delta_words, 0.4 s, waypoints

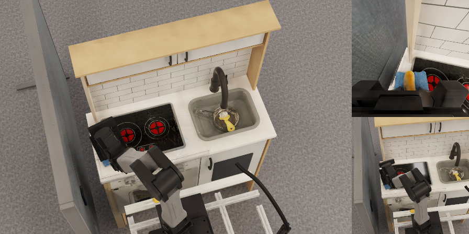R -238 1707 757, -35 66 67, 88 -2 48, 52. Camera 1727, 0 89 46, 100 0 0

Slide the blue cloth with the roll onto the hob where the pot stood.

R right 8 down 14 near 10 tipnear 2 ccw 2 tipright 1 close 1
